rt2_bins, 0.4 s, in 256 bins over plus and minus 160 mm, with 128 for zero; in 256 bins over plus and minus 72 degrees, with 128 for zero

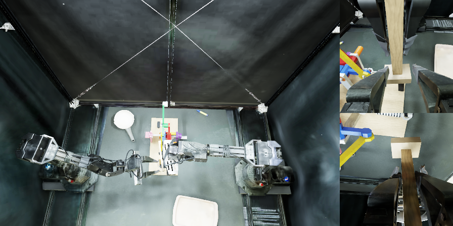R 14 32 220, -6 34 -94, -99 -16 0, 18. L 6 51 191, 14 -96 -26, -99 -15 1, 36. Camera -218 11 1249, 43 -1 -90, 2 -100 2

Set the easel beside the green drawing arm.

0 128 128 128 128 128 128 255 130 120 126 128 128 128 101
